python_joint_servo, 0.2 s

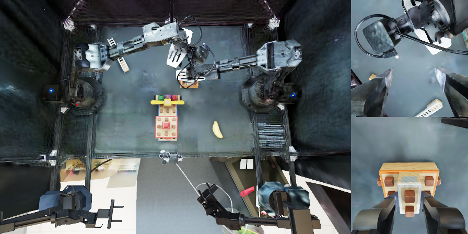R joints -4 11 20 -18 57 97, 78 -90 59, 26 2 -96, 0 100 3, 31. L joints 9 30 -48 4 98 34, 95 -38 255, 9 -15 -98, -90 42 -15, 53. Camera -310 -5 1035, 19 -1 -98, -1 -100 1
right.servo_j([-0.070, 0.191, 0.347, -0.316, 0.995, 1.685])
right.gripper.move(0.031)
left.servo_j([0.160, 0.523, -0.836, 0.062, 1.719, 0.591])
left.gripper.move(0.053)

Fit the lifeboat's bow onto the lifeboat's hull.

right.gripper.move(0.019)
left.servo_j([0.242, 0.555, -0.882, 0.053, 1.739, 0.717])
